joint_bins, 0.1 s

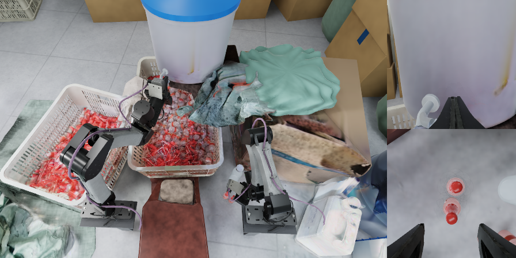R joints 13 168 18 73 -17 -50, 136 -241 145, 14 34 -93, 91 -42 -1, 48. L joints -30 100 48 66 -12 2, 447 113 656, 93 -28 24, -29 -96 2, 0. Camera -164 -1 1324, 50 0 -86, 3 -100 2

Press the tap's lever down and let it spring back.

128 125 126 127 128 128 138 127 128 128 127 127 128 0
